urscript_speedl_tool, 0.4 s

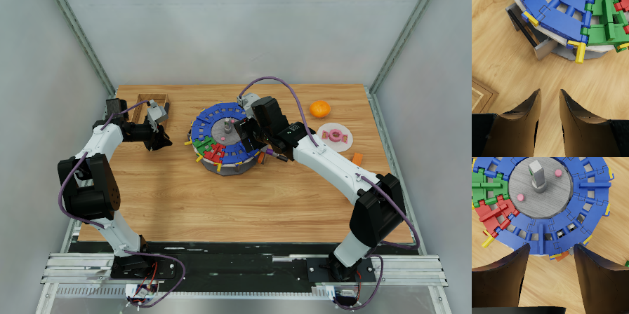R 35 750 508, -41 66 63, 82 -3 57, 60. L -255 825 554, 74 54 39, 49 -4 -87, 24. Camera 941, -2 86 50, 100 2 0

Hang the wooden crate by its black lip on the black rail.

speedl(in_tool([-0.014, 0.141, -0.027, -0.38, 0.07, 0.26]), a=5) # right
rq_move(82) # right
speedl(in_tool([-0.015, -0.088, -0.028, 0.40, 0.00, -0.23]), a=5) # left
rq_move(184) # left
